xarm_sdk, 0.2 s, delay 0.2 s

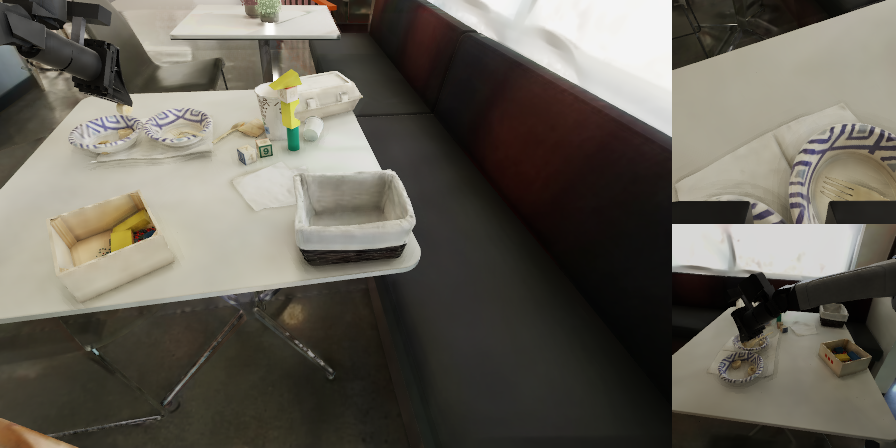R 653 98 95, 79 0 -61, 0 -100 0, 8. Camera 102 -530 410, 70 18 -69, 28 -96 3
arm.set_servo_cartesian([653.4, 97.8, 95.1, 179.8, -52.5, 0.0])
arm.set_gripper_position(98)

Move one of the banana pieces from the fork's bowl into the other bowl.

arm.set_servo_cartesian([632.0, 165.9, 122.0, 180.3, -56.6, 11.1])
arm.set_gripper_position(100)
